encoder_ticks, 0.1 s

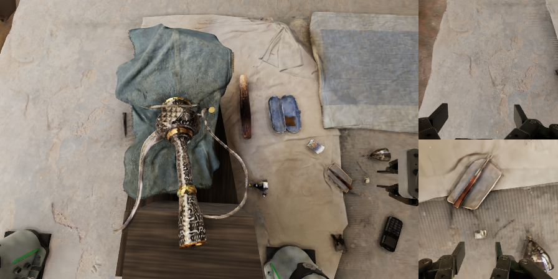R joints -7 2 -35 -152 2 155 -125, 311 -758 79, 1 0 -100, 99 -15 1, 44. L joints 4 -64 7 -162 2 125 7, 345 528 381, 46 -1 -89, 0 -100 1, 88. Camera 297 -196 685, 20 3 -98, 5 -100 -2
1964,2074,1652,318,2071,3806,622,44,2090,1317,2123,200,2073,3465,2123,88

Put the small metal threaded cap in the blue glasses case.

1958,2101,1657,321,2106,3824,570,44,2090,1317,2123,200,2073,3465,2123,88
